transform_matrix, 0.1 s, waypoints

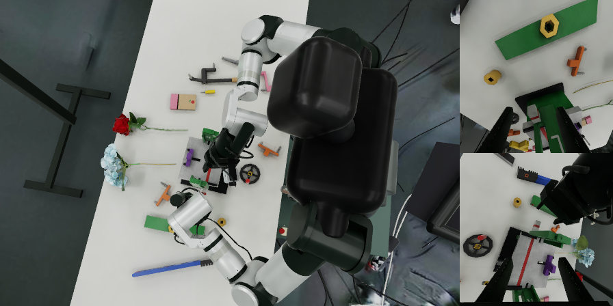R 279 66 232, 25 49 -84, 85 30 43, 69. L 326 198 146, 7 -15 -99, 94 -33 11, 65. Camera 198 234 1250, 5 -22 -97, -98 -22 0
right matrix: -0.460 0.852 0.248 0.279 0.821 0.302 0.485 0.066 0.339 0.427 -0.838 0.232; gripper: 0.069
left matrix: 0.338 0.939 0.065 0.326 0.934 -0.326 -0.147 0.198 -0.117 0.110 -0.987 0.146; gripper: 0.065

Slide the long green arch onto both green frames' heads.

right matrix: -0.463 0.851 0.248 0.279 0.819 0.304 0.486 0.065 0.338 0.428 -0.838 0.231; gripper: 0.071
left matrix: 0.616 0.769 0.170 0.339 0.784 -0.620 -0.039 0.226 0.075 0.157 -0.985 0.127
